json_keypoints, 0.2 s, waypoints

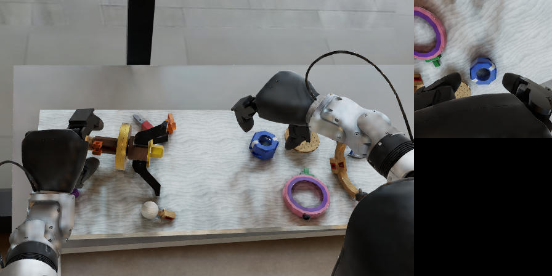R 401 -39 104, 0 -1 -100, 48 88 -1, 59, tips -24 63 126, -23 131 118, -53 60 56. L 369 240 114, 70 -39 -60, 61 -10 78, 42, tips 4 57 129, 4 108 133, 42 40 58. Camera -135 202 780, 61 -16 -78, -8 -99 14
{"right": {"points": [401.0, -38.5, 224.0, 381.8, -74.3, 104.4, 419.7, -4.6, 103.7], "thumb": [-24.4, 62.7, 126.0], "index": [-23.1, 131.3, 117.9], "middle": [-53.4, 59.9, 56.4]}, "left": {"points": [285.1, 286.7, 185.5, 388.3, 237.2, 138.1, 350.2, 243.2, 89.5], "thumb": [3.8, 57.1, 128.7], "index": [4.1, 107.9, 132.8], "middle": [42.3, 40.4, 58.4]}}

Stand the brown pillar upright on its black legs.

{"right": {"points": [401.6, -39.1, 224.5, 380.5, -76.7, 104.8, 421.1, -2.3, 104.3], "thumb": [-24.1, 63.7, 125.9], "index": [-22.7, 129.5, 117.8], "middle": [-53.3, 59.9, 56.4]}, "left": {"points": [285.0, 285.6, 181.6, 385.5, 234.3, 131.6, 349.5, 241.0, 86.3], "thumb": [4.0, 56.2, 128.8], "index": [4.3, 108.4, 132.8]}}
